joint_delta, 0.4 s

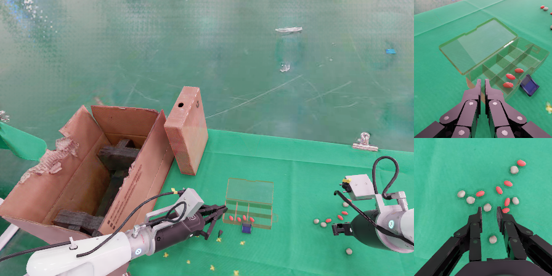R joints 83 -63 -78 67 -125 -57 118, 537 -174 40, 37 10 -92, 26 -97 0, 23. L joints -46 64 20 -35 64 45 21, 532 140 40, 64 -57 -52, -67 -75 0, 4. Camera 227 28 725, 62 24 -75, 22 -97 -12

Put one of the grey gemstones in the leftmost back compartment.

R483467500415510545455499 L502499505498505494494499
